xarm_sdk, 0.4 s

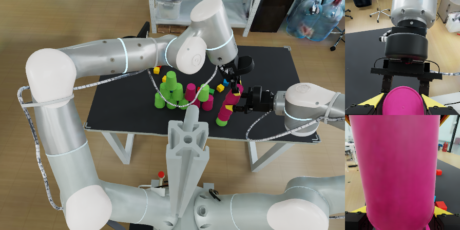R 448 -176 187, 24 90 -36, 97 -26 0, 54. L 443 -185 288, -11 -52 -85, -98 18 1, 46. Camera -90 49 962, 50 3 -86, 6 -100 0
right.set_servo_cartesian([448.2, -175.9, 186.8, 179.6, -69.2, 75.5])
right.set_gripper_position(542)
left.set_servo_cartesian([443.3, -185.3, 288.2, 179.1, -32.1, -99.8])
left.set_gripper_position(461)

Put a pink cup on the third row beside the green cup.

right.set_servo_cartesian([448.3, -176.0, 186.8, 179.5, -69.2, 75.4])
right.set_gripper_position(470)
left.set_servo_cartesian([444.4, -186.8, 334.0, 179.4, -32.5, -99.9])
left.set_gripper_position(399)
